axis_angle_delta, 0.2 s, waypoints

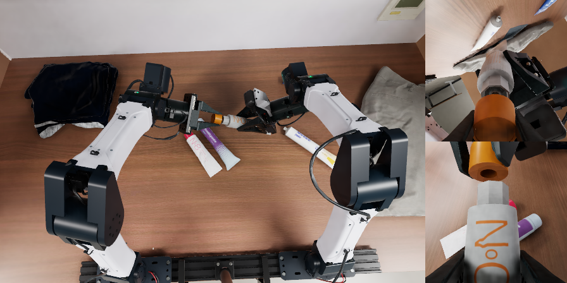R 383 -62 143, -7 89 -45, 100 3 -9, 37. L 378 10 182, 0 -90 -43, 87 -21 44, 28. Camera 72 27 796, 36 -1 -93, -4 -100 -1

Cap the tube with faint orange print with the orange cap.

right gripper: 1.8
left position: 0.4 -0.1 -0.2; rotation: 0.59 0.07 0.80 1.3; gripper: 1.7
